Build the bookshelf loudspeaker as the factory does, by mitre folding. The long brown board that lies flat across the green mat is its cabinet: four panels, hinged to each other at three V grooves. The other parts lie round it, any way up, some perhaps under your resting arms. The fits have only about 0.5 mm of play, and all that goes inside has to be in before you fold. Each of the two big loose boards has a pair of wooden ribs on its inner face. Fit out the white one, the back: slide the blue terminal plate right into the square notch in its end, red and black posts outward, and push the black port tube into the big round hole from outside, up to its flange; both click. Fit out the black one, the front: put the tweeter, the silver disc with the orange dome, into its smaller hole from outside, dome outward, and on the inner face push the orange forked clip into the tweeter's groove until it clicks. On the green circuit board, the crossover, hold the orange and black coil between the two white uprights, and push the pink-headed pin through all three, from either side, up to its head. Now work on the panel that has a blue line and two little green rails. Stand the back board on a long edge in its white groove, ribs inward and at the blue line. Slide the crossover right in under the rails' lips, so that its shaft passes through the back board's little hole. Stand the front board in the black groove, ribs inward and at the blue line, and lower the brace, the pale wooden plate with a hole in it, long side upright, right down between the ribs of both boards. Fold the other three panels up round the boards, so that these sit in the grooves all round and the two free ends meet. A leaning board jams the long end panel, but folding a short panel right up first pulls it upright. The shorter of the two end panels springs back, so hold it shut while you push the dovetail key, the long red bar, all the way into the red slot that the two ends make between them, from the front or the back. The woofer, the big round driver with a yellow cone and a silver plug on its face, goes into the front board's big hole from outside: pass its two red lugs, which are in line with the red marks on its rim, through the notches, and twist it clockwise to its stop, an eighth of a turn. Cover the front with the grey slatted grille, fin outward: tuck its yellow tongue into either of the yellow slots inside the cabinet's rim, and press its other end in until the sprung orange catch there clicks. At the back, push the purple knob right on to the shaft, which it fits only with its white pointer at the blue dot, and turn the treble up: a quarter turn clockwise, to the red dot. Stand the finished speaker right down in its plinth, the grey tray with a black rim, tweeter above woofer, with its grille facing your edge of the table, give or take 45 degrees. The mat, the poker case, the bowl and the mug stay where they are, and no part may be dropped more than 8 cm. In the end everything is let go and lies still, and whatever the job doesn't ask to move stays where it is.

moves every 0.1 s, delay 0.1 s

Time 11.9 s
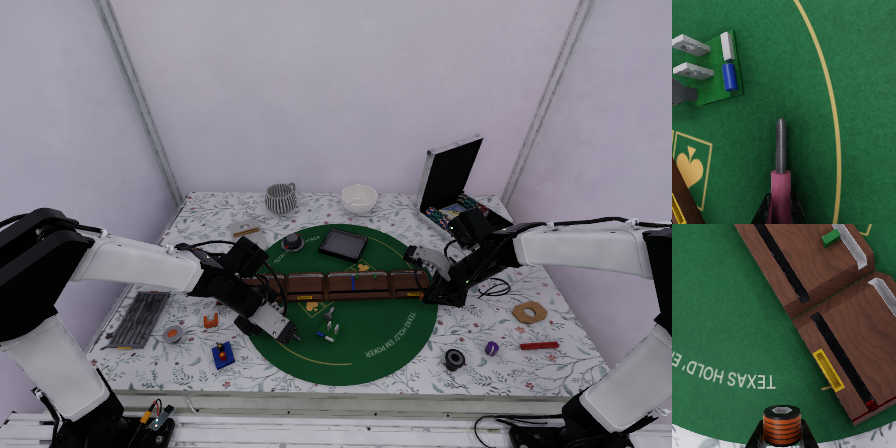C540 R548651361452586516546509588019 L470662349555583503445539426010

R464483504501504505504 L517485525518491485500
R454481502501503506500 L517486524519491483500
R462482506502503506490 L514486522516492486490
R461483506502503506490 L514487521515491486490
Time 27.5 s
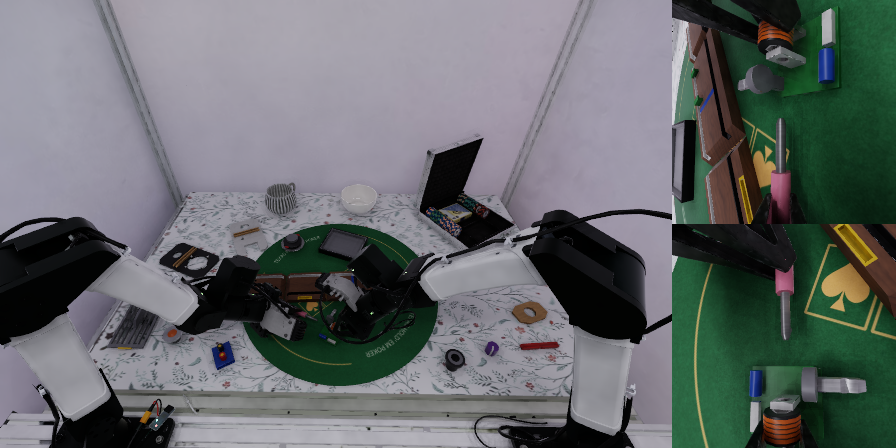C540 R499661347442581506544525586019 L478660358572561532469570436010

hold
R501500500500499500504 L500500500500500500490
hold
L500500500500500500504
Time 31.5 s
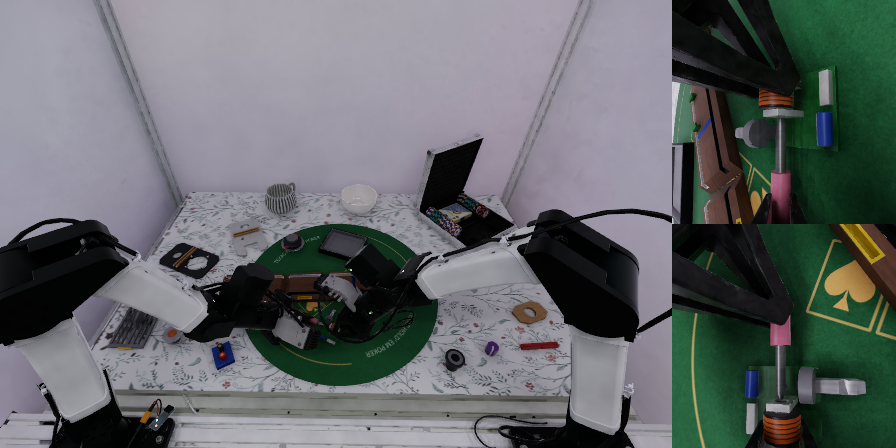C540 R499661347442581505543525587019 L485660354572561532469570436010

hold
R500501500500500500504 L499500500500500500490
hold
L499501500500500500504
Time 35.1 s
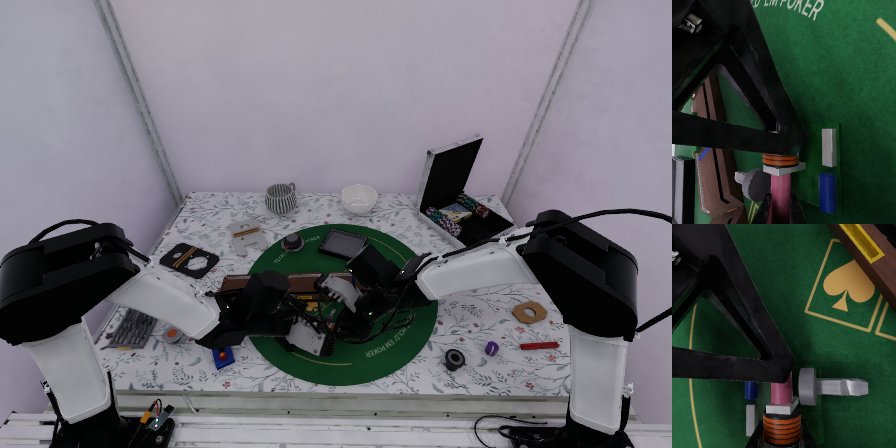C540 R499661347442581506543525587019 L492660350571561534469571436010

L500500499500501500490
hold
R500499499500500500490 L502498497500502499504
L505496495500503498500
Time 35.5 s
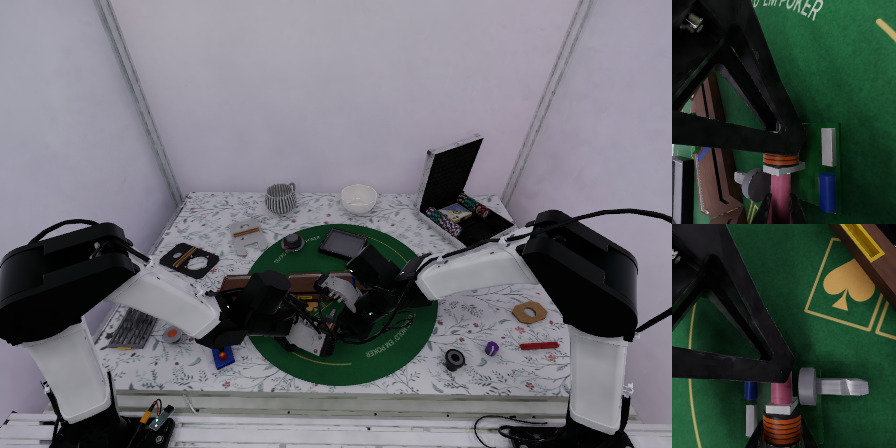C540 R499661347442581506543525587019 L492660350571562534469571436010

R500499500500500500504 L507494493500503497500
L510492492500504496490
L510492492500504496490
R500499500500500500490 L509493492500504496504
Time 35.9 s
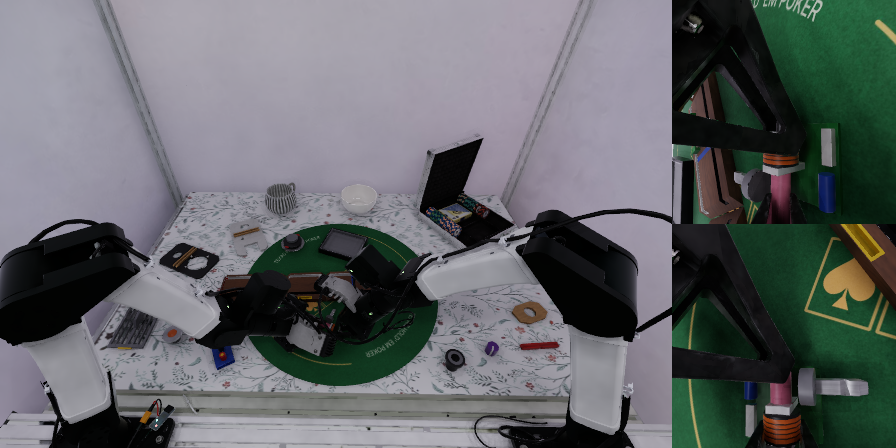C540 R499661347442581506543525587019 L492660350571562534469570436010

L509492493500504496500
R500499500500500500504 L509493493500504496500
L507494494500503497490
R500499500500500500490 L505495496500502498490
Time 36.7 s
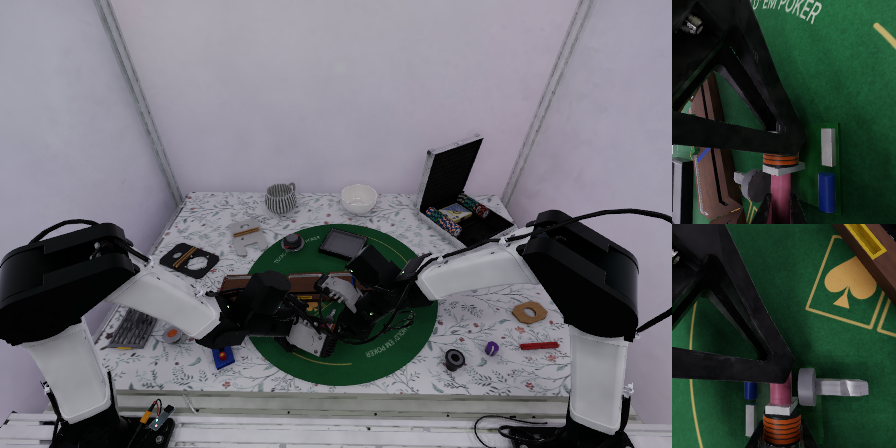C540 R499661347442581505543525587019 L492660350571562534469570436010

L499499501
R499499500500500500504 L499499501500500500504
hold
R499499500500500500490
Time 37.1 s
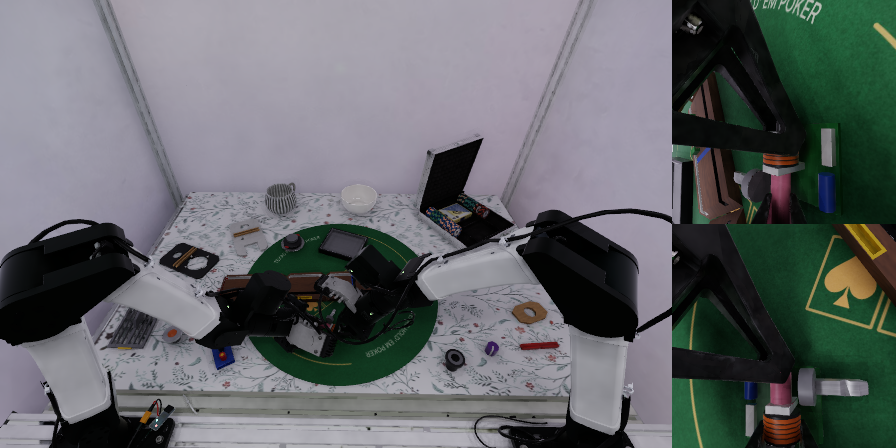C540 R499661347442581505543525587019 L492660350571562534469570436010

L499499501500500500490
R500499501500500500504
L499499501500500500504
R500499500500500500490
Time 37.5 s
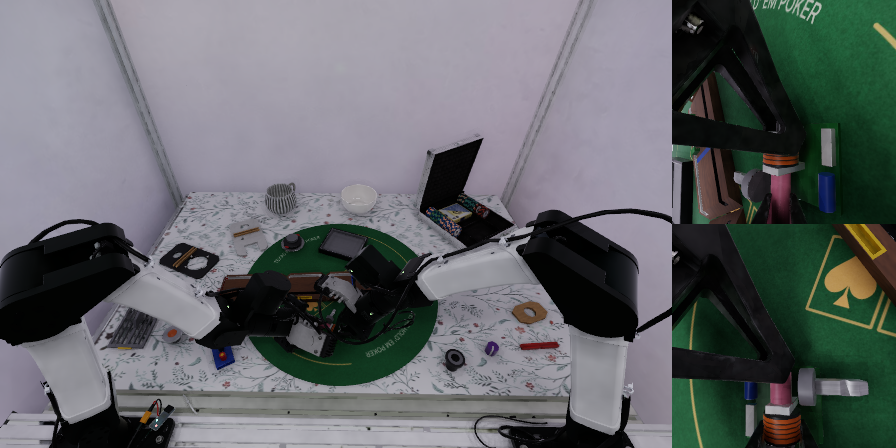C540 R499661347442581505543525587019 L492660350571562534469570436010

R499499500500500500514 L499499501500500500514
R499499500500500500511 L499499500500500500511
R499499501500500500510 L500499500500500500509
L499499502
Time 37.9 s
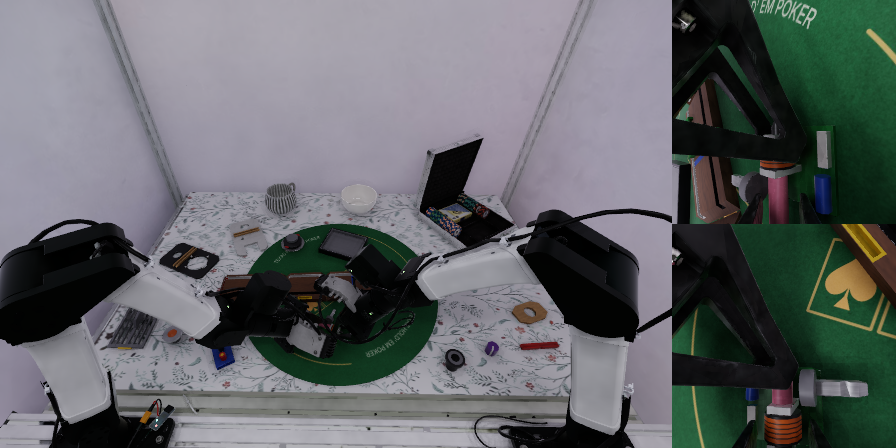C540 R499661347442581505543525587030 L492660349572562532468570436022

L499499502
L499499502
L499499502
R501502499 L499499502
R502502499 L499499503
R502502499 L499499503
R501502499 L499499502
L499499502
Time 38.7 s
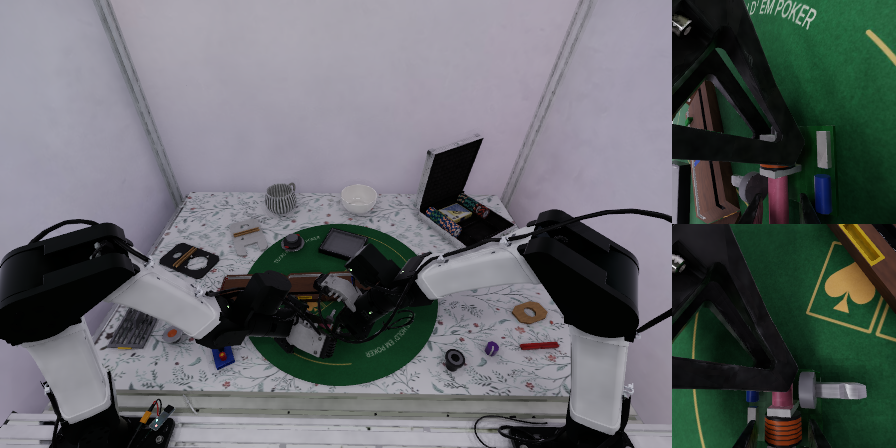C540 R498661347442581505543525587030 L492660349572562532468570436022

hold
hold
hold
hold
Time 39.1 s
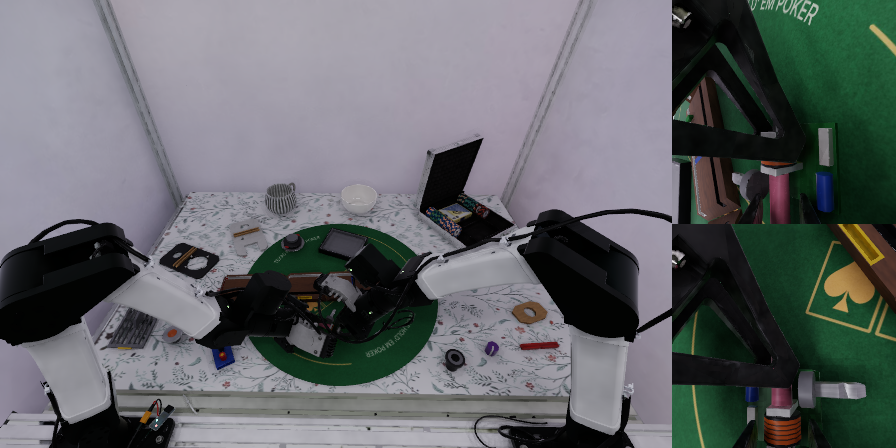C540 R498661347442581505543525587030 L492660350571562533469570436022

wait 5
R507494501 L493494497
R513487503 L486489493
R517481501 L479484490
R519475500 L472485487497499502500
R515481497 L464491486491495505500
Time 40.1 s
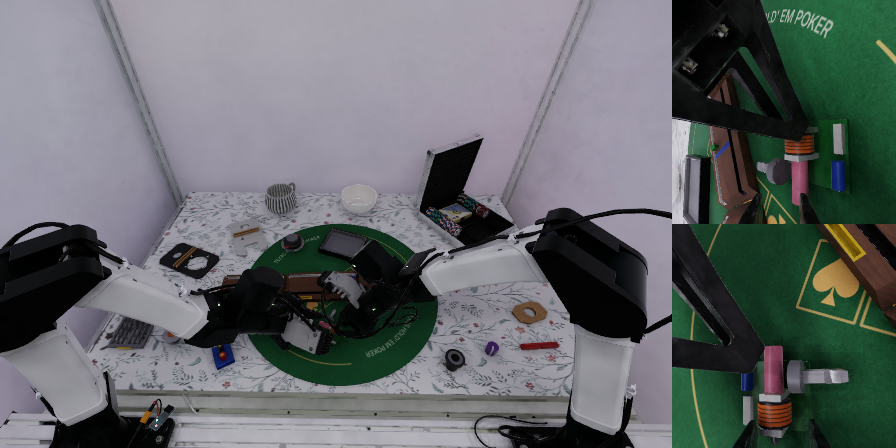C540 R501656349442581507545525586030 L489651348573558535472573438022

R511492494 L457495486486490507500
R509503492498498499500 L454503485480486509500
R508508492498498498500 L454510485477483510500
R507507493498498499500 L464520489480486510500
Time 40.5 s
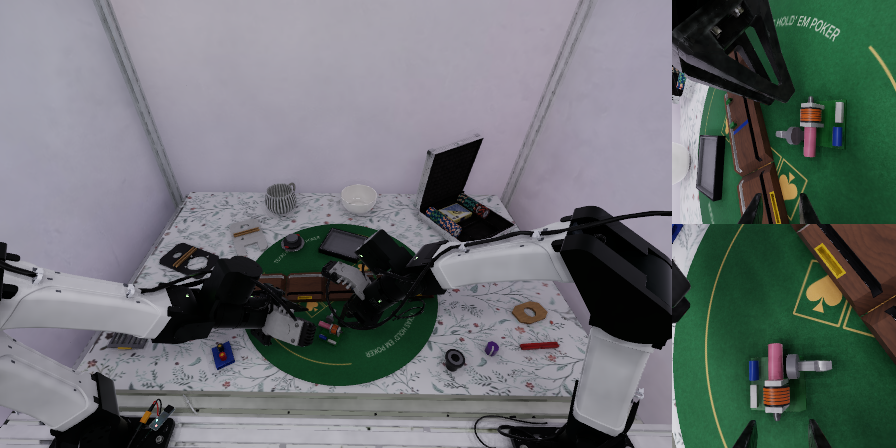C540 R503653349441581508545524586030 L482643346571560536476569431022

R505504495 L467523490480486511500
R504502496 L470520492482486509500
R502500497 L471514494483486508500
R501498498 L479507497488489505500
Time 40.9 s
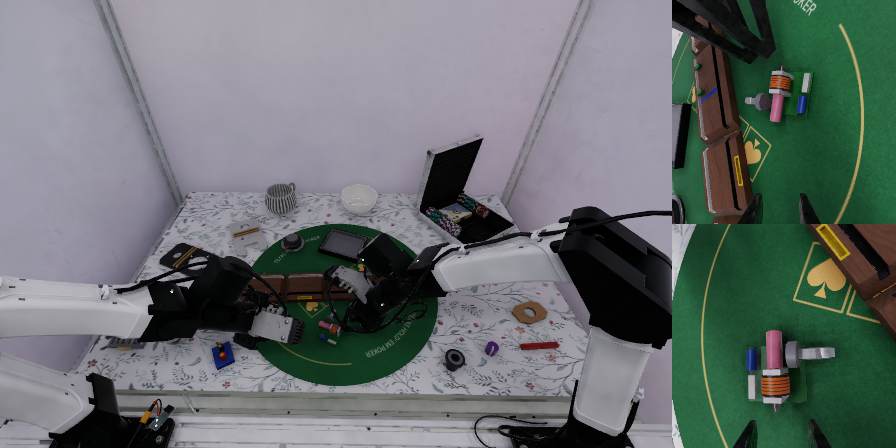C540 R504655347443582506545525586030 L472646342561572533481554418022

R499498499 L483506498489490504500
R499497500 L486506499490491504500
R499498501 L486504500491491504500
L486502501492491503500
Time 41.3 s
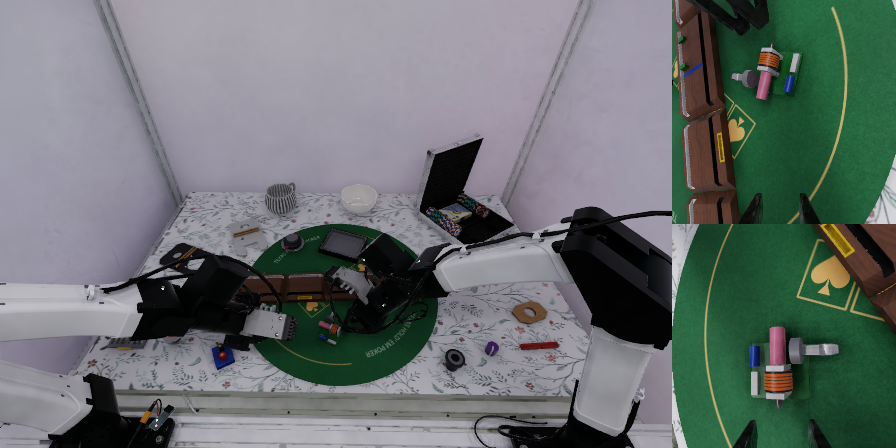C540 R504654347442581505544526586030 L468647341557576531485547413022

L487501500492491503500
L487502500492491503500
L490503500493492503500
L492503502495494502500
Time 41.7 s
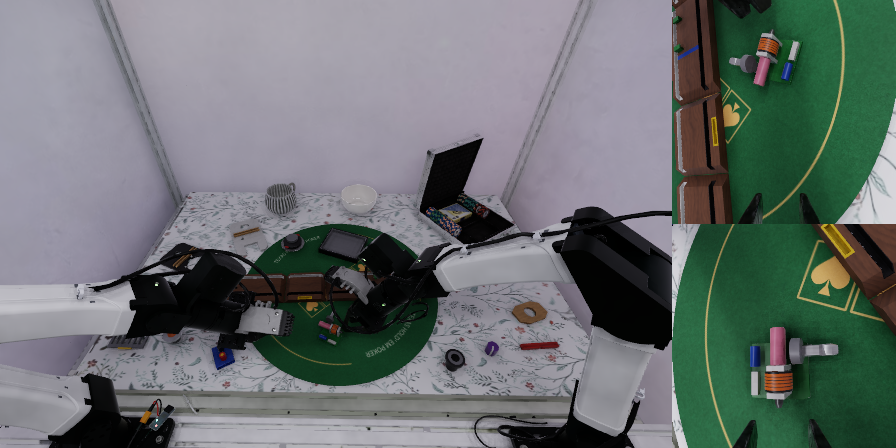C540 R504654347442581505544526586030 L466646340554578530489542410022

L494503502497496502500
L496503503498497501500
L497502503498497501500
L498502503498497501500
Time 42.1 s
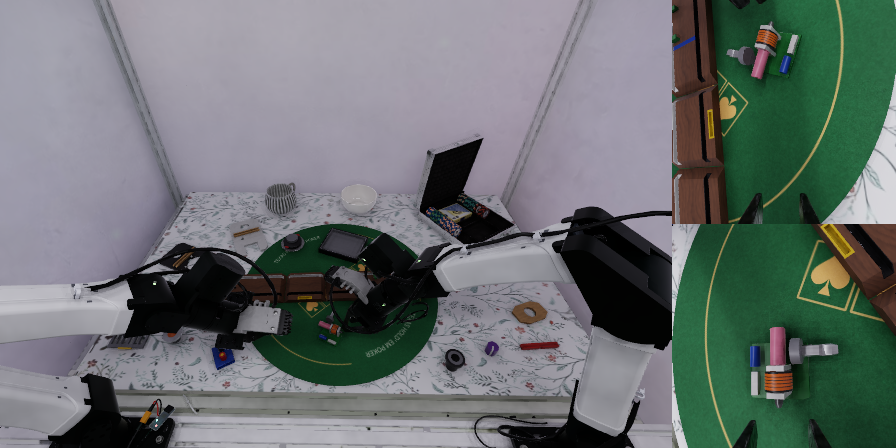C540 R504654347442581505544526586030 L465647340553579530491541409022

L498503503498498501500
L499502502
L499503501
L500503499
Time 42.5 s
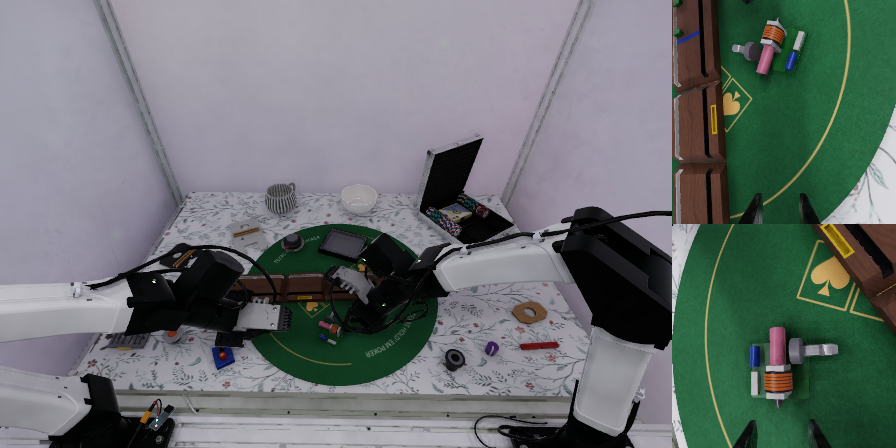C540 R504654347442581505544526586030 L464646341552580531493540409022

L500503499
L501502499
hold
hold
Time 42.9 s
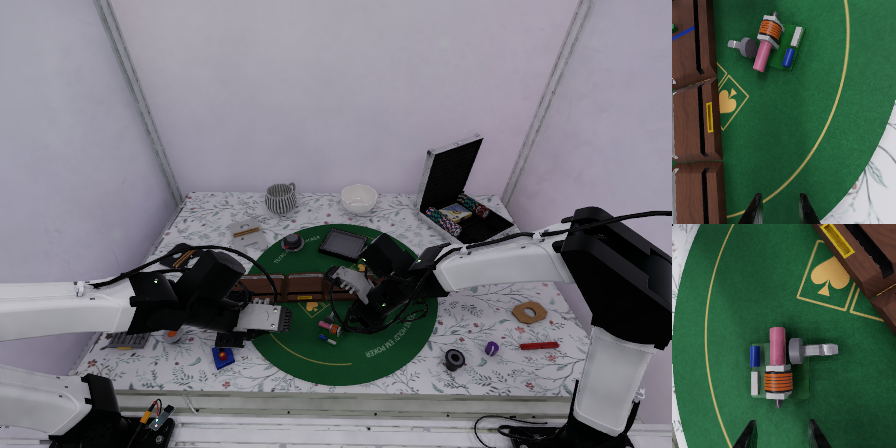C540 R504654347442581505544526586030 L464647341551581530493539408022

L492499497495495501527
L482499495491489502527
L473499492487484504517
L468499490485481504500
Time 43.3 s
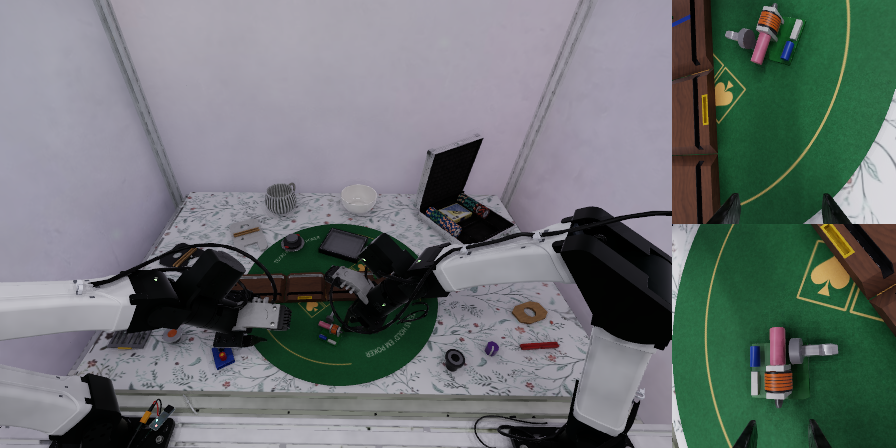C540 R504654347442581505544526586030 L461648340547583528499533406048

L466500488484479505500
L465503488483479506500
L464507487483478506500
L464508486483478507500
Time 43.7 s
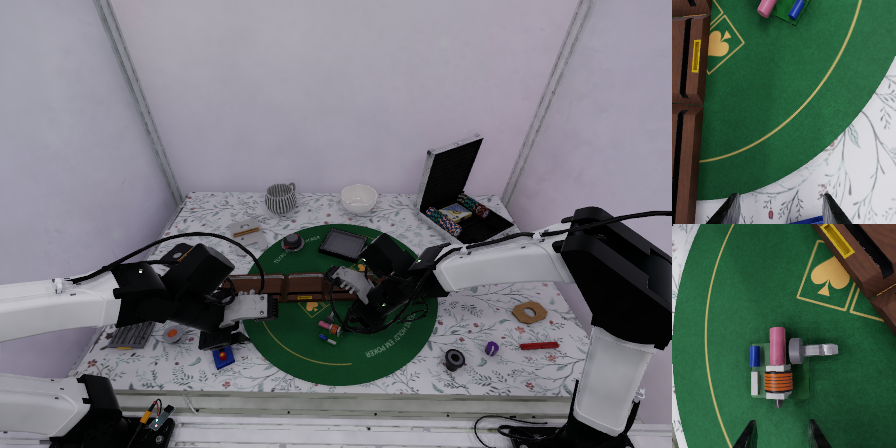C540 R504654347442581505544526586030 L452648339538589524517519403048

L467508486484480506500
L470507486486482506500
L475505488489485505500
L483503490492490503500
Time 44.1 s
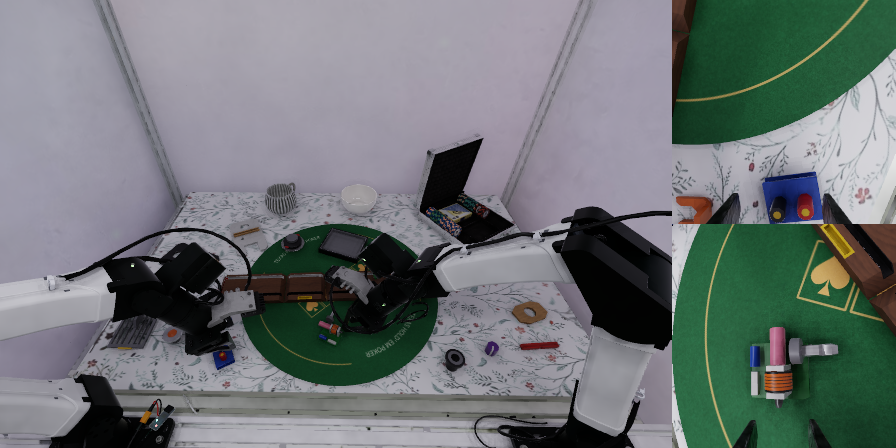C540 R504654347442581505544526586030 L444650336530594519533509406048

L486502492494492502500
L487502493495493502500
L488502493495493502500
L488503493495493502500
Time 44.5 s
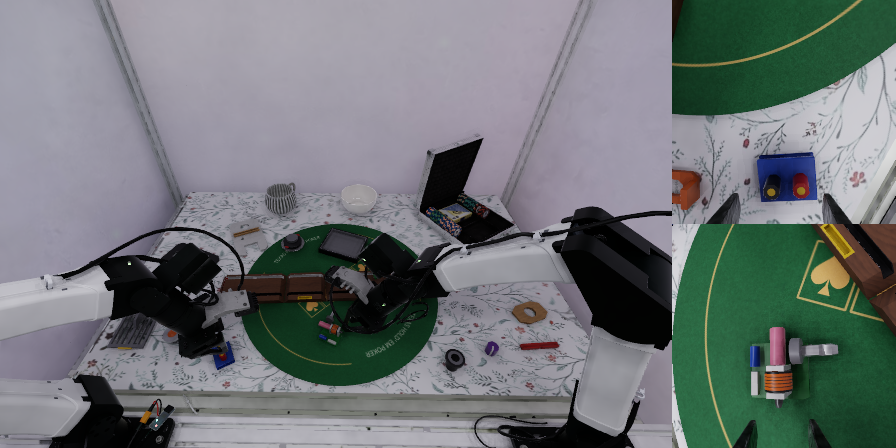C540 R504654347442581505544526586030 L440651335525595515542504409048

L488504493495493502500
L488504493495493502500
L490503493496496502500
L492503493497498501500
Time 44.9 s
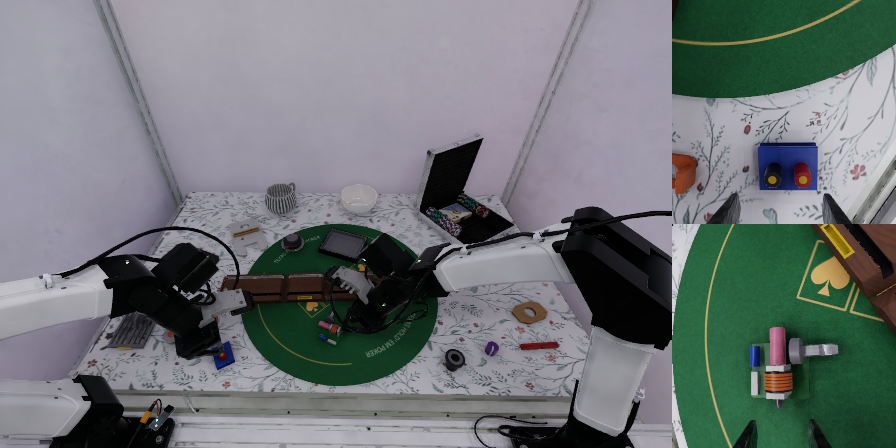C540 R504654347442581505544526586030 L438651334523596514547501412048

L494502494
L496502494
L496502494
L497502494
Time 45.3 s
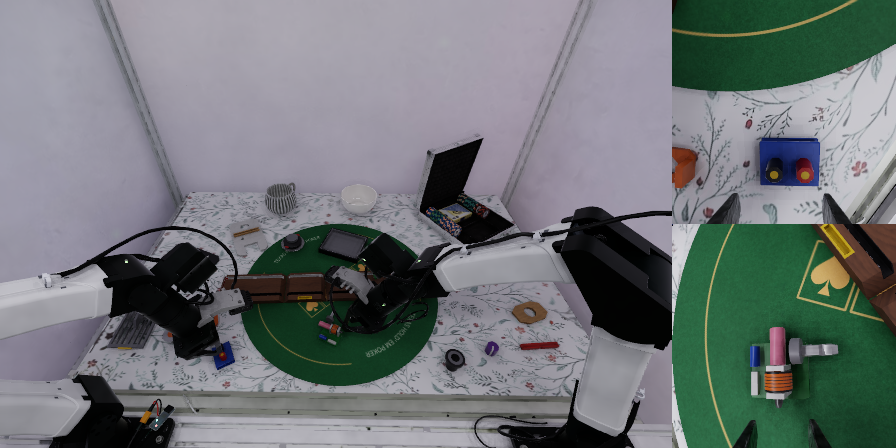C540 R504654347442581505544526586030 L437651334523596514548501412048

L497502494
L497503495
L498504495
L498504496
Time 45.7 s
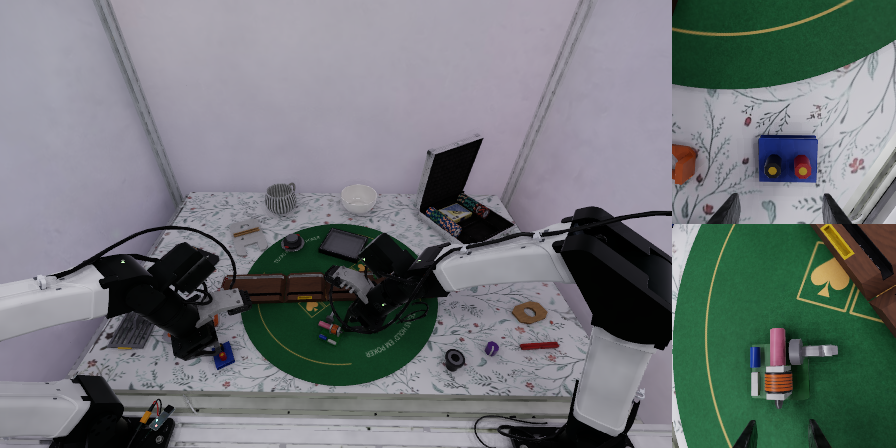C540 R504654347442581505544525586030 L437651334523596514548501412048

L498504497
L499502499
hold
hold
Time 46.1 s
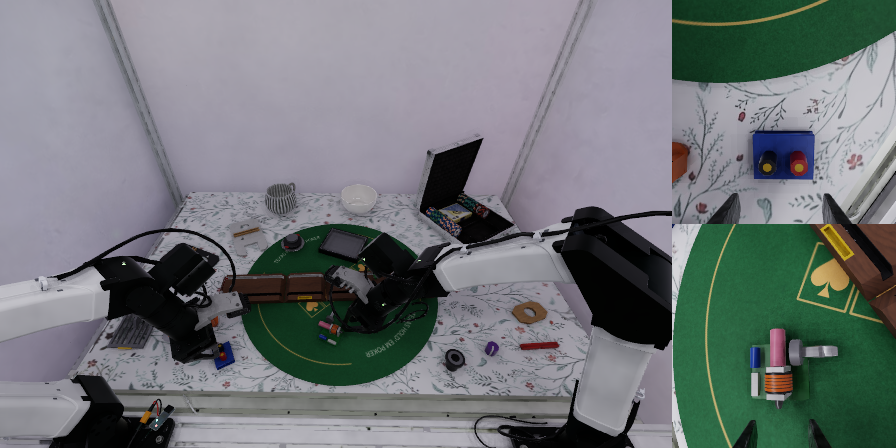C540 R504654347442581506544525586030 L436652333522597512548500412048

hold
L502507501
L504512501
L505514502
L507513504
L509511506
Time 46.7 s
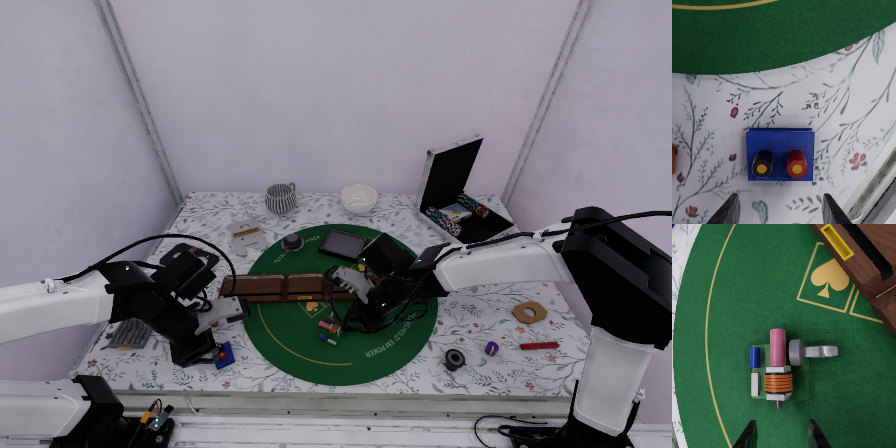C540 R504654347442581506544525586030 L436655332521597510548499412048

L509510507
L509509506
L509508506
L509508506
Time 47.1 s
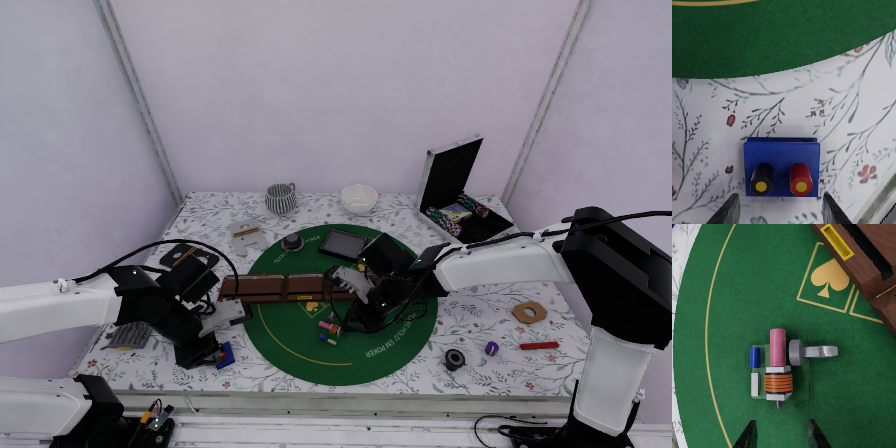C540 R504654347442581506544525586030 L436658333521597511548499413048

L508508505
L507506505
L507504504
L507501504
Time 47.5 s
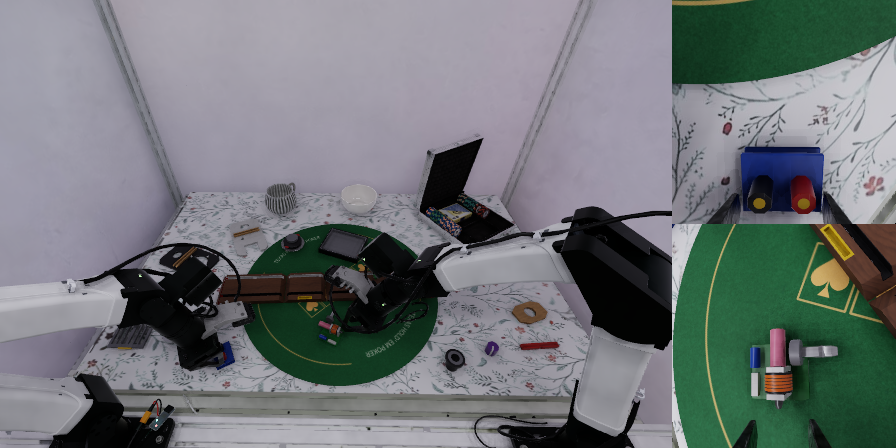C540 R504654347442581506544525586030 L437660333522597511548499413048

L506501503
L505501502
L505501502
L504501502
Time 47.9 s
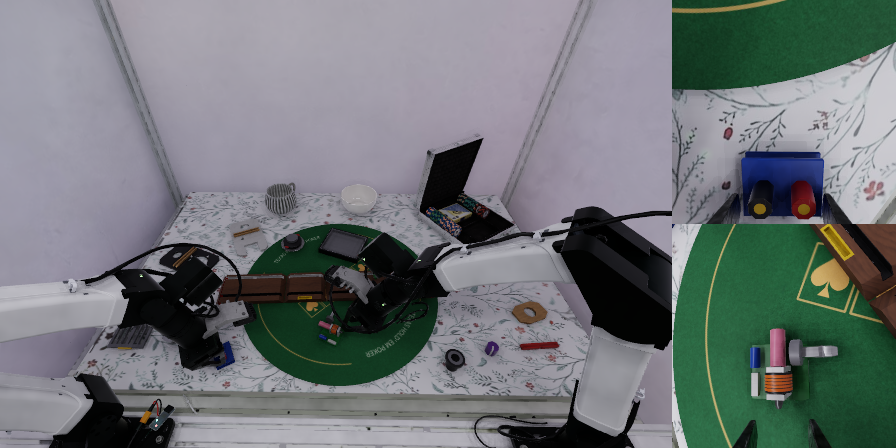C540 R504654347442581506544525586030 L438660333522597511548499412048

L502501502
L500501502
hold
hold
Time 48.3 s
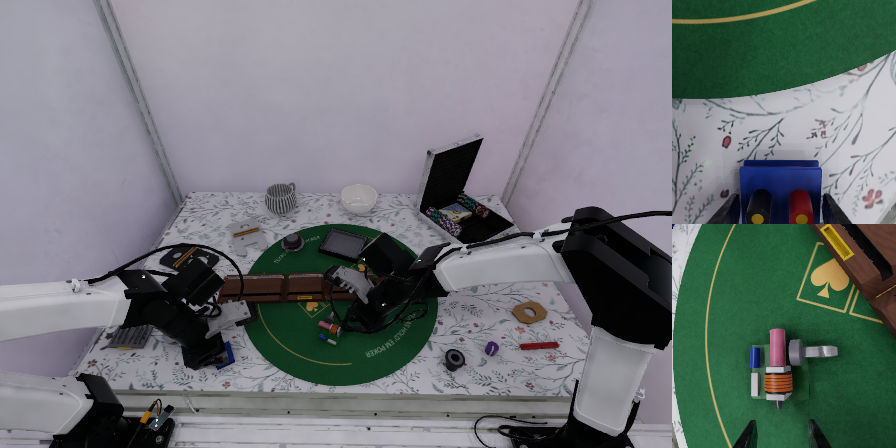C540 R504654347442581506544525586030 L439660334523596512548499412048

hold
L499500500500500501477
L499500500500500501477
L499500500500500501485
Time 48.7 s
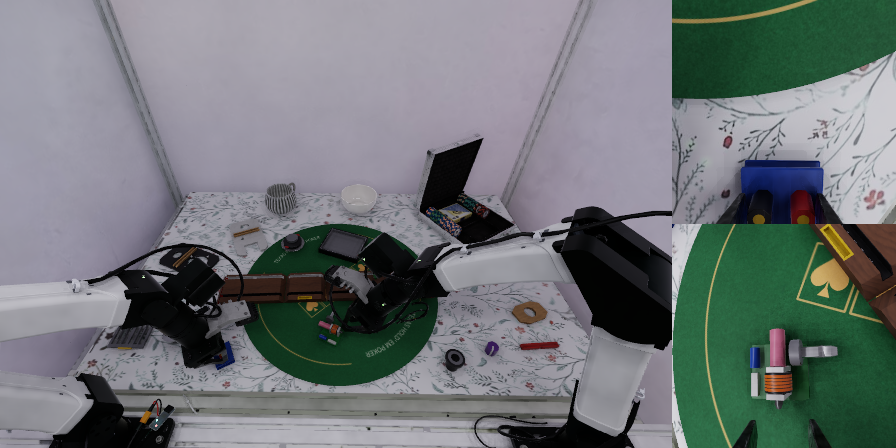C540 R504654347442581506544525586030 L438660334523597512548500412037

L500500500500500501491
L500500500500500501491
L500500500500500500492
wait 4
R511496501500504498500 L500490500
R522491502500508497500 L500480500
R535485503500512495500 L503471500
R548483501498514493500 L507463502501499499490
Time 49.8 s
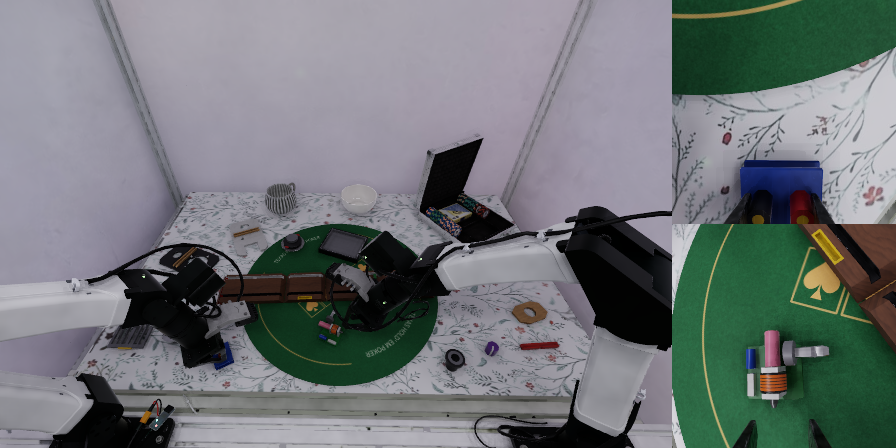C540 R506651349442580510548524585030 L438659334521597512549500413033

R548491497497513491500 L509465502
R551498494495513489500 L516469500499496500490
R554503491494513487500 L522472499498494501490
R557503490493514487500 L529472499498493501490
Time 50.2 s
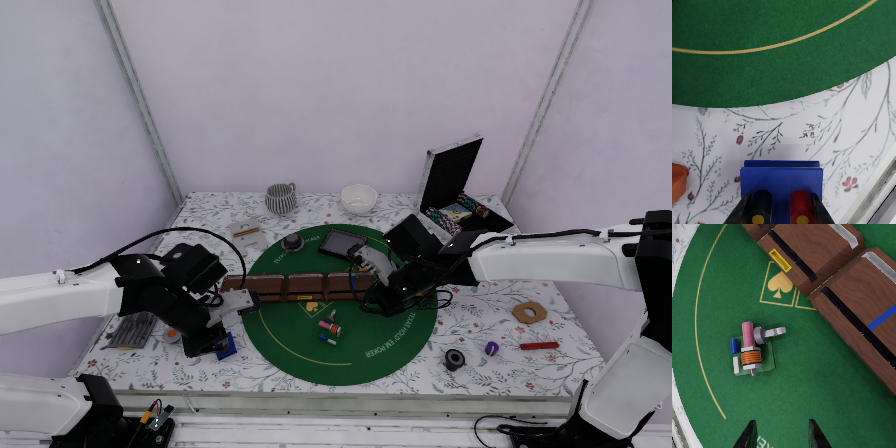C540 R517643351446582519558521578030 L443650334522597513549500413033

R558499491493515487500 L535476501498490501490
R557499491493514488500 L537480501498488502490
R557501490493514487500 L540482502498487502490
R546508488493510489500 L528486502499489501490
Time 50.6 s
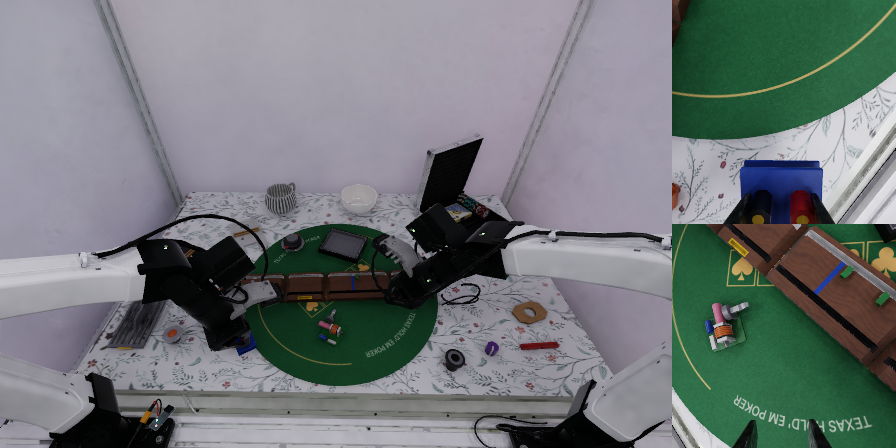C540 R530636353453584526570518569030 L456645334520597511553499415033

R546508487492511488500 L528486503500488500490
R547507487492511488500 L530487503500488500490
R553503488491513488500 L541486504500487501490
R543503489493510490500 L533488503500490500490
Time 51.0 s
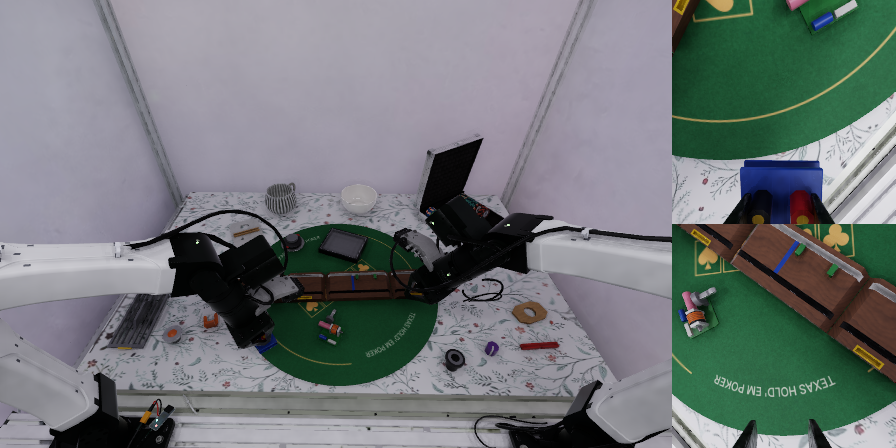C540 R541634353461588528578515561030 L467643334518598512560499420033

R542501489493510490500 L532490503501490500490
R542499489493509490500 L531491503501489500490
R547495490493511490500 L540490504501488500490
R539494493494509491500 L532492503501491500490
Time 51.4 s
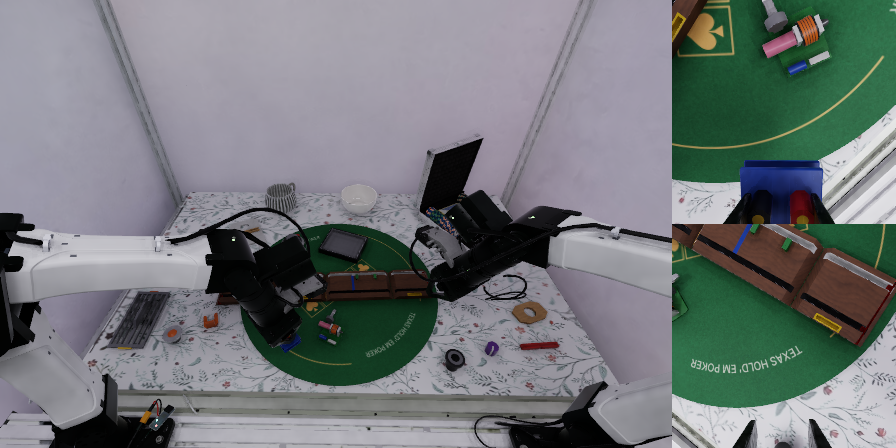C540 R553632353470591529585512551030 L479642334517598513567499425033

R537491492495508492500 L530494503501490500490
R538492491494508491500 L530495504501489500490
R545492491493510490500 L540495505502488500490
R537494491494507491500 L531496504502491500490
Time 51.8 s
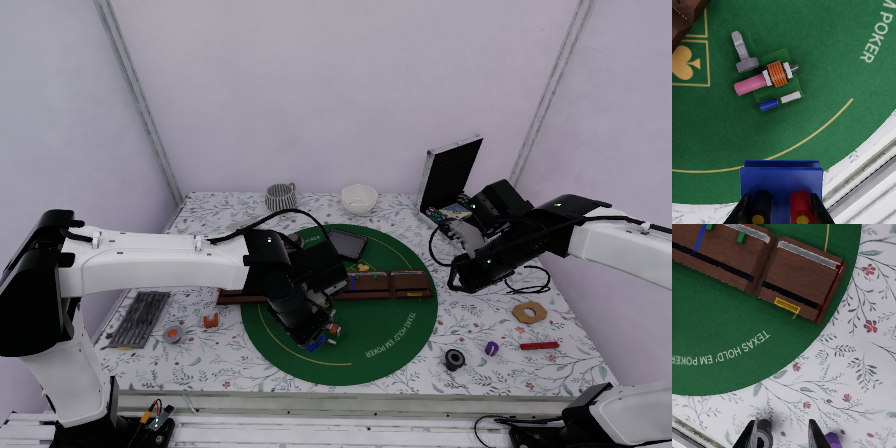C540 R563627354477592531591509541030 L490643334516598515573499431033

R533494489494505492500 L530498502502491500490
R531496488493505492500 L529498503502490500490
R534494488493506492500 L539499505503489500490
R527495490494504493500 L530499505502491500490
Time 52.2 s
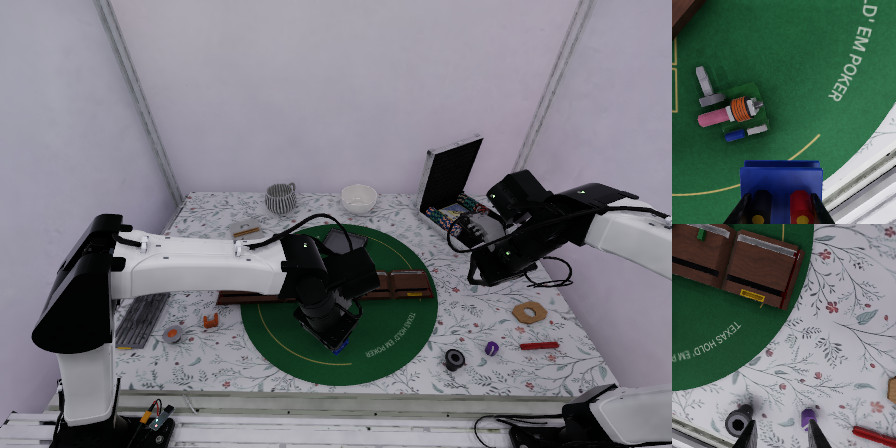C540 R570624354483594531594506534030 L499645334515598516577499436033

R524496489495503494500 L528502502502492500490
R522498488494502494500 L527502503502491500490
R523498489494503494500 L535502505503490499490
R518499490495501495500 L536506505503490499490
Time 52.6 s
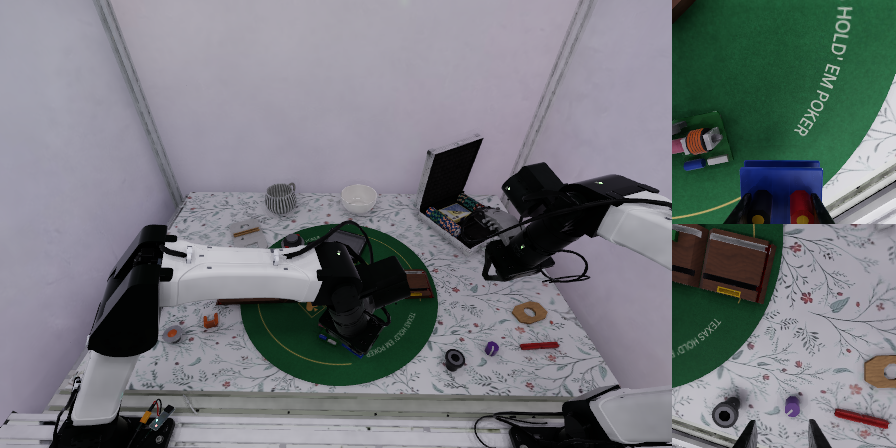C540 R577622354487595530596504528030 L511648334515597518581498441033

R511501490495499496500 L529507503502491500490
R506503489495498496500 L520505502502493501490
R505503490496498497500 L514503503502494501490
R504503491496499497500 L509502504503495501490
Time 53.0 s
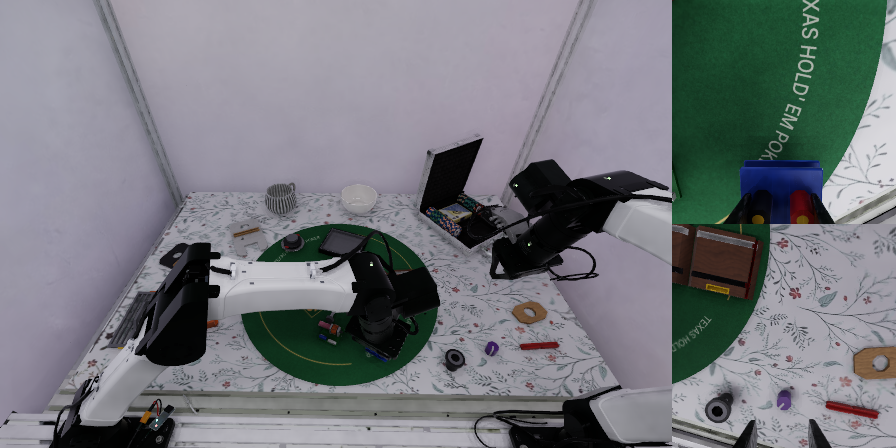C540 R579621354489595529596502526030 L522653333515597519585498447033

R504504491496498497500 L506502504503495501490
R504503492496499497500 L503500505503496501490
R502503494497499498500 L502500504502497500490
R501502497 L500499504
